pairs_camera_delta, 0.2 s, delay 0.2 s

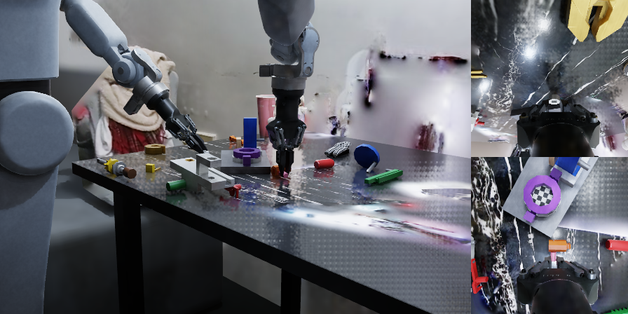R 110 34 1183, -3 97 23, 86 -10 51, 11. L -85 -15 1367, 66 75 -9, 36 -20 91, 23. Camera 304, 0 -98 -22

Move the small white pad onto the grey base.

R: position x=+0 y=+2 z=-1 rotation rx=-0.3 ry=+0.0 rz=-0.1 grip=-11 | L: position x=-1 y=+9 z=+1 rotation rx=+0.0 ry=+0.0 rz=+0.0 grip=-23
